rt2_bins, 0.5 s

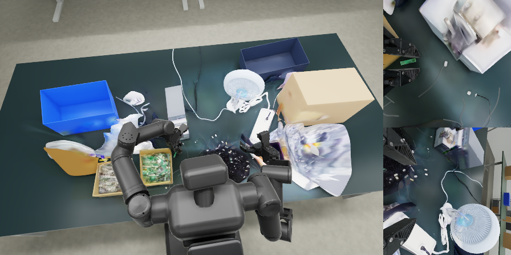R 369 -315 216, 77 25 -59, 30 -95 -2, 108. L 406 109 15, 0 -1 -100, -61 -79 1, 27. Camera -107 40 1351, 45 -3 -89, -11 -99 -2

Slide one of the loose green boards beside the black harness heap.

0 128 128 128 128 128 128 0 129 128 127 128 128 128 191
